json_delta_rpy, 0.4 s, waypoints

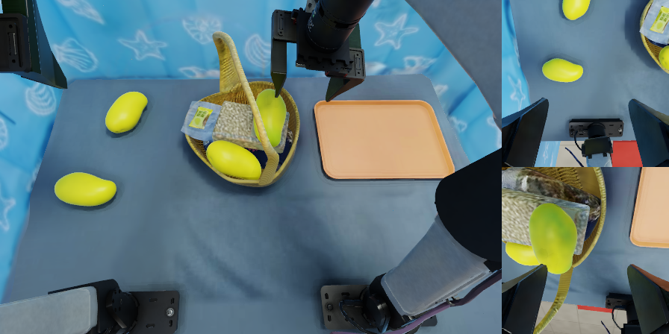R 346 -99 193, 19 12 -97, -3 -99 -13, 87. L 275 265 312, 47 -2 -88, -1 -100 2, 87. Camera 50 1 558, 39 -2 -92, -3 -100 1

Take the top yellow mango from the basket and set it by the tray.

{"right": {"position": {"x": 9.1, "y": 31.2, "z": -12.4}, "rotation": {"roll": 2.0, "pitch": -0.5, "yaw": -0.5}}}
